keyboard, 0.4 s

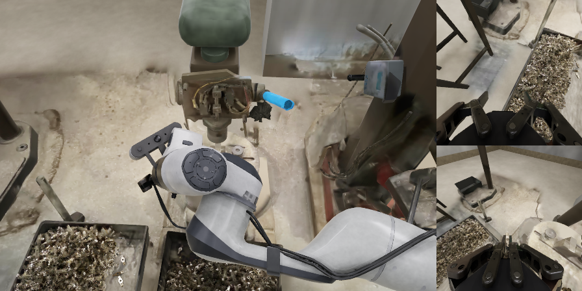R -154 675 484, -37 76 54, 78 -5 62, 10. L -628 886 85, -17 89 42, 91 -2 42, 88. Camera 1259, 0 76 65, 100 0 0

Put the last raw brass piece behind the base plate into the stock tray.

R> a50 f53 s54 k2 e3 l1 x10
